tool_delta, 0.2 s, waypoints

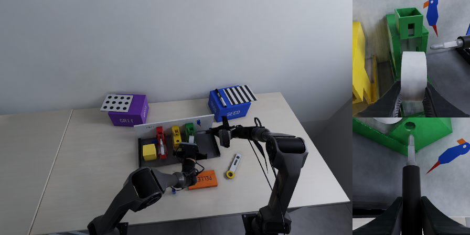R 179 808 535, -70 55 45, -10 -70 70, 20. L 50 813 451, 12 38 92, 99 1 -13, 24. Camera 874, -2 79 62, 100 3 0

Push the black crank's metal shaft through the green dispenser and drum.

R500500500500500500480 L502496498500500498476
